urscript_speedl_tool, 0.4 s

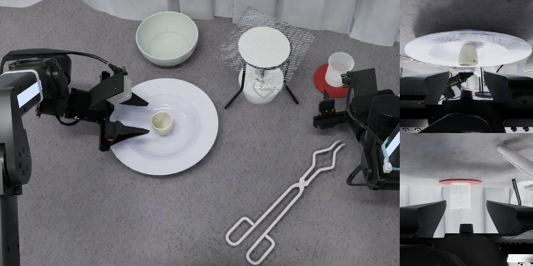R 252 833 558, -17 37 91, -98 -1 -18, 69. L -148 805 491, 86 50 7, -9 1 100, 61. Camera 877, -4 87 49, 100 4 0

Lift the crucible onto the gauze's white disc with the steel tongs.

speedl(in_tool([0.034, 0.083, -0.110, -0.19, 0.14, -0.09]), a=5) # right
rq_move(55) # right
speedl(in_tool([-0.035, -0.073, 0.027, 0.23, 0.08, 0.14]), a=5) # left
rq_move(60) # left
